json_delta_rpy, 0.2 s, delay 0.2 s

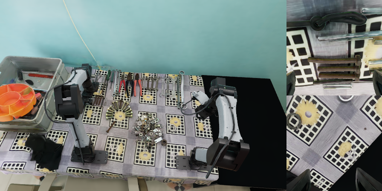R 221 -306 184, 9 9 -99, 61 -79 -1, 57. L 360 341 54, -2 -1 -100, 99 -12 -2, 98. Camera -179 -10 977, 53 2 -85, 6 -100 1

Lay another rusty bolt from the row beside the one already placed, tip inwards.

{"right": {"position": {"x": 0.0, "y": -0.4, "z": -0.3}, "rotation": {"roll": 0.1, "pitch": 0.2, "yaw": 0.1}, "grip": 0.59}, "left": {"position": {"x": -1.7, "y": -1.3, "z": -1.0}, "rotation": {"roll": -0.3, "pitch": 0.3, "yaw": 0.0}, "grip": 1.00}}
